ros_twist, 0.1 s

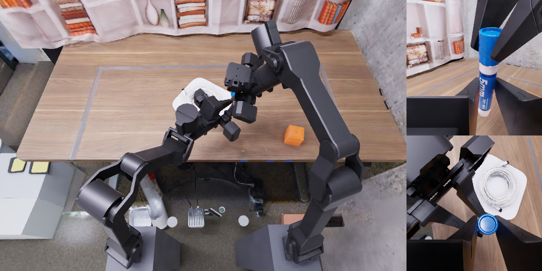R 393 -67 252, 29 42 -86, 95 -21 22, 15. L 401 -71 207, 61 -79 0, -79 -61 -2, 13. Camera -23 29 775, 48 -1 -88, -1 -100 0

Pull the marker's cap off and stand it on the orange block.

right_twist: {linear: {x: -0.017, y: 0.025, z: 0.074}, angular: {x: 0.08, y: -0.05, z: 0.04}}
right_gripper: {position: 0.007}
left_twist: {linear: {x: -0.006, y: -0.002, z: -0.041}, angular: {x: 0.10, y: 0.15, z: 0.01}}
left_gripper: {position: 0.000}
